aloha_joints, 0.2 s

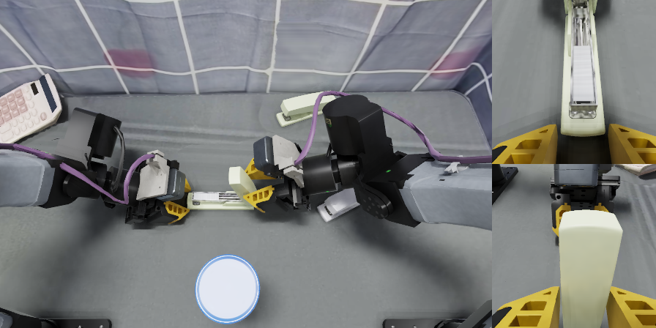R joints 34 97 36 22 -52 -33, 228 -5 79, -3 92 -39, 100 4 0, 28. L joints -16 97 33 -6 50 65, 228 114 12, 0 -80 -60, -100 0 0, 32. Camera 53 2 554, 41 0 -91, 0 -100 0
[-0.282, 1.698, 0.567, -0.096, 0.874, 1.127, 0.34, 0.587, 1.694, 0.622, 0.389, -0.905, -0.570, 0.30]

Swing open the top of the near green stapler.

[-0.282, 1.698, 0.567, -0.096, 0.874, 1.127, 0.28, 0.573, 1.685, 0.613, 0.342, -0.891, -0.588, 0.28]
